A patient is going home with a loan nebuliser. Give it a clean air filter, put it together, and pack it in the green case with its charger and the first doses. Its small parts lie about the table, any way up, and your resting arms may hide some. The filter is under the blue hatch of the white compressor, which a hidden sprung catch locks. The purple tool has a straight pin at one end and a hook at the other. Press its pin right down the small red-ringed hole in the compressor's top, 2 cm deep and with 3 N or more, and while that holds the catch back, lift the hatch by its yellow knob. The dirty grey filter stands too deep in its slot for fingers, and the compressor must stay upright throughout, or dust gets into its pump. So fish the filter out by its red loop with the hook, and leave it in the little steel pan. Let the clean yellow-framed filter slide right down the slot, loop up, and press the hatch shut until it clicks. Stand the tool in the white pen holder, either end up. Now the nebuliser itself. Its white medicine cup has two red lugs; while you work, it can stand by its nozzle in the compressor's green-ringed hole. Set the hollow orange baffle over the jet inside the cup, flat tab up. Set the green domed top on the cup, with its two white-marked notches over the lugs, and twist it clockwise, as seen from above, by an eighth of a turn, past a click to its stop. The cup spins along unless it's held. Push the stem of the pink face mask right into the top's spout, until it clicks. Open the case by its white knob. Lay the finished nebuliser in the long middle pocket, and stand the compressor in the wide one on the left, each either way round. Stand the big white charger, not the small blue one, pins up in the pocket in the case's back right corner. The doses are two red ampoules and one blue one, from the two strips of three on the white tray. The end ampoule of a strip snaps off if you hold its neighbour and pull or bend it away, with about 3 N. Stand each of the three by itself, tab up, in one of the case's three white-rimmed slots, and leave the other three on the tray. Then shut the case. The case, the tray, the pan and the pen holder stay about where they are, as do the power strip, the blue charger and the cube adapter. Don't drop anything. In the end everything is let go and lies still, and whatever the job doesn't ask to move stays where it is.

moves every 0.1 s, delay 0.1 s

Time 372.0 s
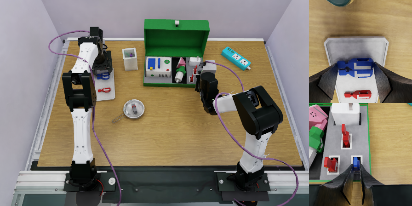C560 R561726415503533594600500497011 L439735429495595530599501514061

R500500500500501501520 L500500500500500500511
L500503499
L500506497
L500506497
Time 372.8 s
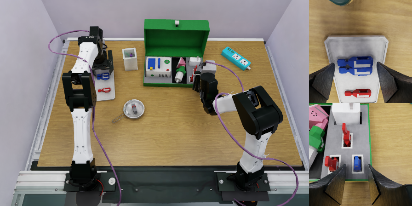C560 R560727414502533595600501497050 L439734428495595530599501514072

R494474489501501499500 L501459482503503500500
R486456515504502499500 L502454455505506500500
R480441535506502499500 L503440441511509500500
R475424549509503500505 L503425440520511500507
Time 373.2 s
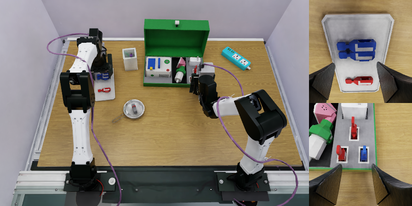C560 R555720414501532595600501499051 L439731412496598521599502512072

R474420549509503499506 L503419450527513500507
R476434541506503497507 L504427453527514500509
R477447537503503494500 L504440449522514501500
R475456538502503493500 L505449444518514501500
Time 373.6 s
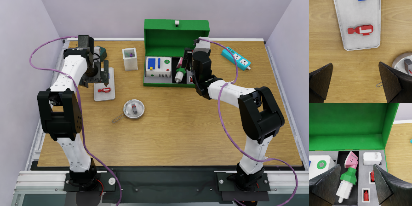C560 R545694430500518598600506499059 L440709392500592540600499502082

R472457540504503493500 L505451440517514501500
R471463538505503494500 L505453442516514501500
R472470535505503494500 L505456443514513501500
R480481525504503494500 L503468455509511501500
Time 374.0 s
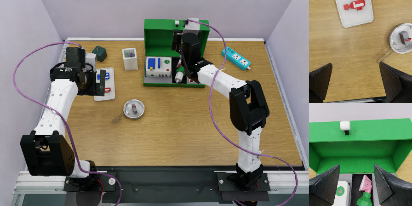C560 R533682443501510599600506499059 L441694373506583555600499491082

R487486519503503494500 L502481464504508501500
R497491509501503495500 L501494478500506501500
R503490505501503495500 L500501487498505501500
R505489501500502496500 L500502493499503501500
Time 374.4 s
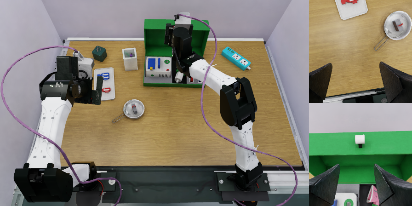C560 R529681448502508600600503498059 L442690365509582557599499486082

R505488501501502496500 L499500496
R505488501501502497500 L500499498
R504487501501502497500 L500498498
R504488501 L500497499
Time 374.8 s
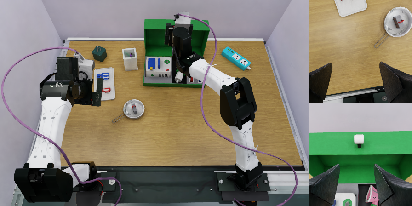C560 R529681448502508600600502497059 L442690365509582556599500485082

R503492500 L500497499
R502498500 L500498499
hold
hold
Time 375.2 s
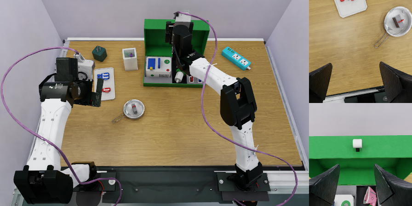C560 R530679448504508600600500496059 L442690364509581557599500484082

hold
R500498500
R500498500
R500498500
R500498500
hold
R500498500
R499498500
R502498510500500501495
R503499520500500501495
R503501529
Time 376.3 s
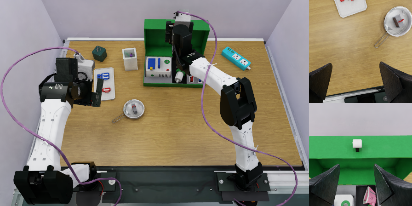C560 R530676450504506600600501496055 L442690364509581557599500484082

R504513534
R505523532496500498500
R503525527495499498500
R501522519495498498500
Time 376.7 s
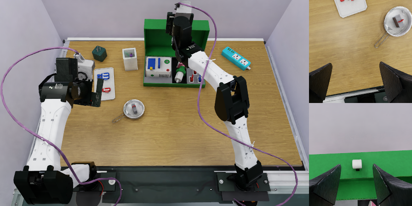C560 R531675459506504600600502494055 L442690364509581557599500484082

R499516514496498498500
R500513509496498498500
R501513506497498499500
R502515505497498498471
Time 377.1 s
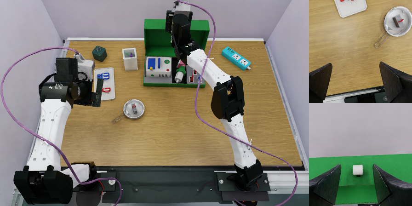C560 R530675462506505600600502494050 L442690364509581557599500484082

R502516504497498499471
R502516504497498499480
R502516504497498499500
R502516504497499499500
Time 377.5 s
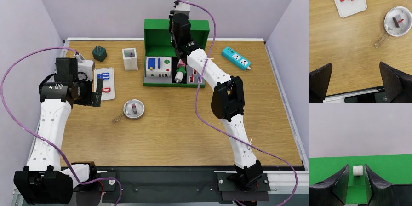C560 R531676462505505600600502495026 L442690364509581557599500484082

R501516503497499498500
R499514501497499499500
R498509500498499499474
R499504499499500499474
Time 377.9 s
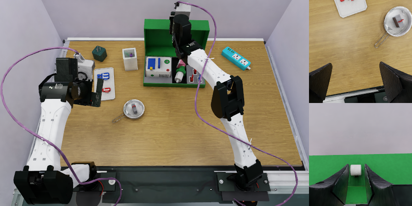C560 R531679463504507600600501496018 L442690364509581557599500484082

R500501499500501500483
R500501499500501500482
R501501499500501500482
hold
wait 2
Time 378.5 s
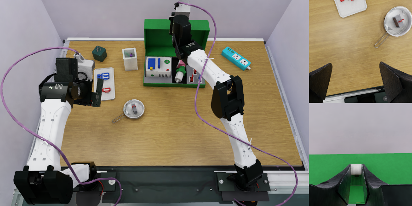C560 R531679463504507600600501496018 L442690364509581557599500484082

hold
hold
hold
R498500486495500500490
R496499473491500500490
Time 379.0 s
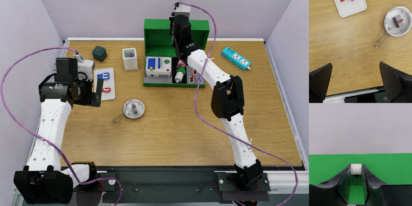C560 R531679463504506600600501496018 L442690364509581557599500484082

R498501457485500500490
R500502445480500500490
R499509437477500500490
R499515434476500500490
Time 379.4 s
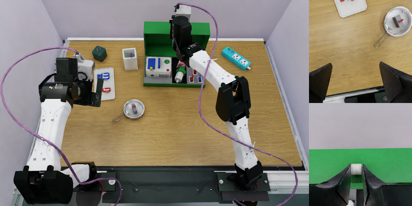C560 R530679448503522598600501496018 L442690364509581557599500484082

R499523434476500500490
R499528435476500500490
R499535437476500499490
R499540440476500499490
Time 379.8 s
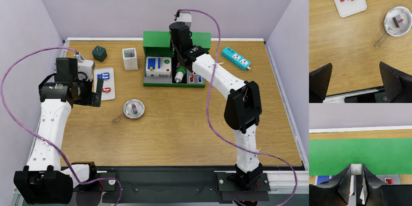C560 R530685433503539592600501496018 L442690364509581557599500484082

R500546443476500500490
R499551446476500500490
R499556452475500500490
R499559457476500500490
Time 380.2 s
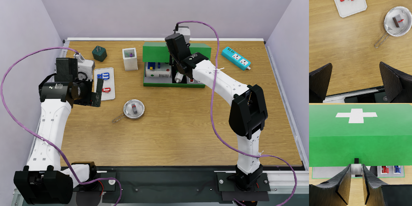C560 R529698417503557582600500496018 L442690364509581557599500484082

R501557467475500500490
R502556474474500500490
R502547481477500500490
R500536486481500500490
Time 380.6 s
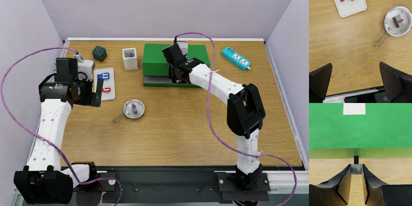C560 R529715408503575566600499496018 L442690364509581557599500484082

R500521492488500501490
R500511495493500500490
R499509495496500500490
R498512494496499500490
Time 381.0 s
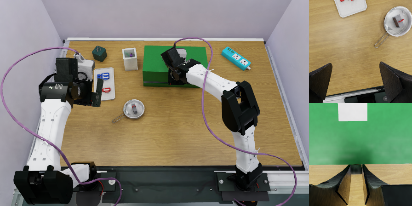C560 R529721407503579561600499496018 L442690364509581557599500484082

R498516494496499500490
R498520493496499500490
R498517494496500500490
R499513495497500500490
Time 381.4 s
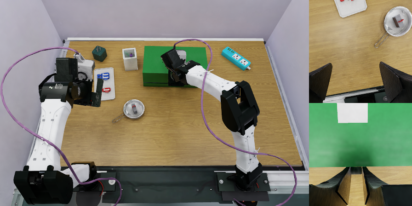C560 R529724407502580560600500496018 L442690364509581557599500484082

R499508495497500500490
R499507496
R499505496
R500505496
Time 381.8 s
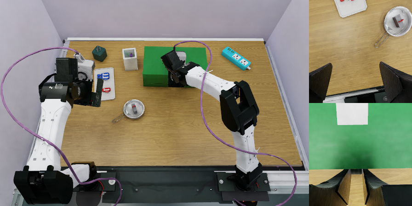C560 R529725406502580560600500496018 L442690364509581557599500484082

R499505496
R500505496
R500504496
R500503497
R500503497
R501502497
R500502498
R500502498
R500502498
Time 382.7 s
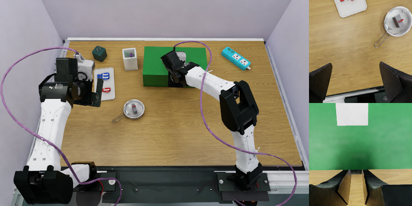C560 R529725406503580560600500496018 L442690364509581557599500484082

R501502498
R500502498
R501502498
R500502498
R500502498
R501502498
R500502498
R500502498499500500524
R500502499499500500524
